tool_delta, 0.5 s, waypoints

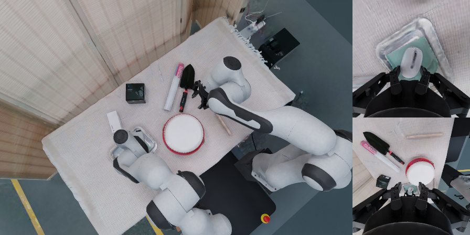R 101 1152 328, -31 93 -17, 47 -1 -88, 51. L -252 1441 147, -1 100 -1, 25 -1 -97, 58. Camera 1484, 0 98 21, 100 0 0

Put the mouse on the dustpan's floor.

R500500500500500500501 L502502502501501500460
